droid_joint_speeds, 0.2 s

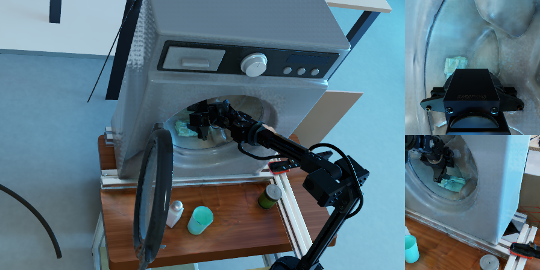R joints 20 11 18 3 18 -82, 397 142 167, 64 21 -74, 74 7 66, 30. Camera -202 501 937, 54 -37 -76, -21 -93 30

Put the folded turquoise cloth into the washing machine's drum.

[0.00, 0.01, -0.02, -0.01, 0.01, 0.01, 0.38]
